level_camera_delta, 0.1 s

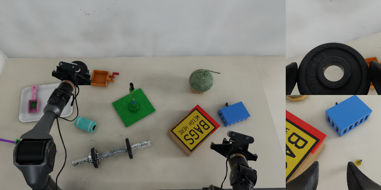R 350 879 207, 19 75 63, 96 -1 -28, 36. L -300 858 534, 4 51 86, 96 21 -16, 94. Camera 1046, 0 90 43, 100 0 0

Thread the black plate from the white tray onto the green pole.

R513503503491505502499 L528479499501502499459
